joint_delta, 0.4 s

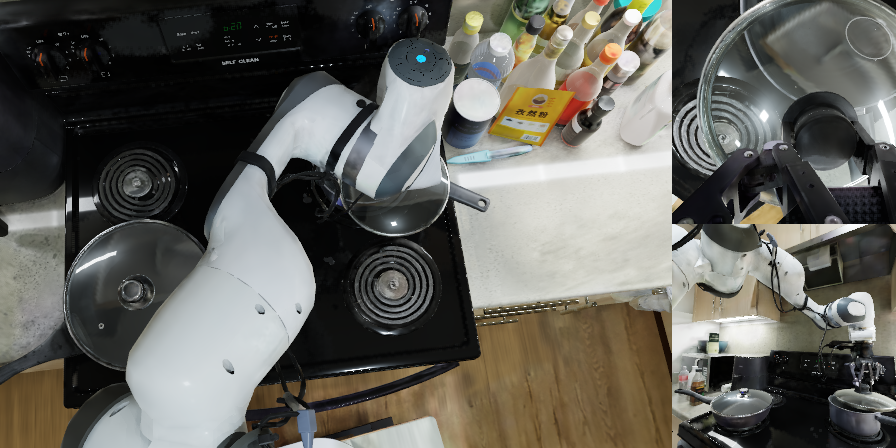R joints 7 29 -50 -96 22 113 94, 530 -376 166, -3 -1 -100, 62 -78 -1, 43. Camera 249 -195 1044, 25 -7 -96, -27 -96 0

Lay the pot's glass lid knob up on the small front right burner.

R580351423311419587568460
